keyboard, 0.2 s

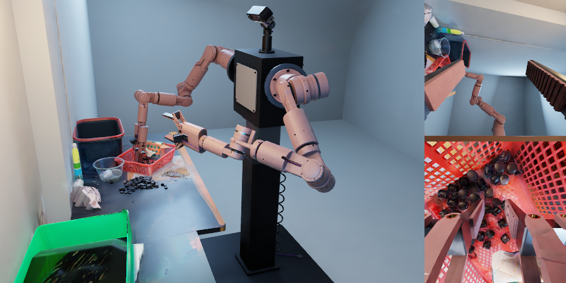R -387 807 1926, -13 99 -11, -61 0 80, 29. L -170 438 1371, -74 -8 67, -3 -99 -16, 80. Base. Camera 852, 0 34 94, 100 0 0

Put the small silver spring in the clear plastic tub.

R> d9 r37 w3 l1
